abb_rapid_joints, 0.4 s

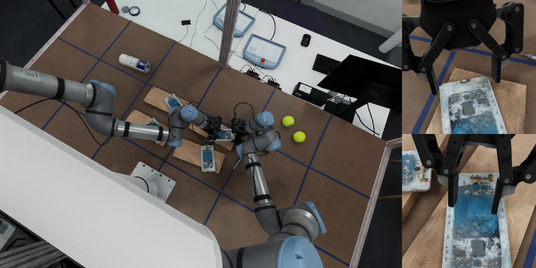R joints 52 -61 69 -53 146 -60, 545 -297 40, -19 37 -91, 89 46 0, 87. L joints -27 -162 -36 -154 -107 -9, 507 -225 56, 16 -57 -81, -96 -27 0, 47. Camera 143 -292 1247, 25 13 -96, 48 -88 0
T_ROB_R: MoveAbsJ [51.6,-61.4,68.6,-53.4,146.0,-60.2], vmax, fine, tool0;
T_ROB_R: g_MoveTo 87.0;
T_ROB_L: MoveAbsJ [-26.7,-161.6,-35.7,-154.0,-106.8,-9.1], vmax, fine, tool0;
T_ROB_L: g_MoveTo 47.3;

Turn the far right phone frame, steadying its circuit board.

T_ROB_R: MoveAbsJ [51.0,-60.9,66.8,-51.5,145.6,-59.5], vmax, fine, tool0;
T_ROB_R: g_MoveTo 87.6;
T_ROB_L: MoveAbsJ [-26.9,-164.1,-30.9,-156.2,-107.0,-9.1], vmax, fine, tool0;
T_ROB_L: g_MoveTo 0.4;
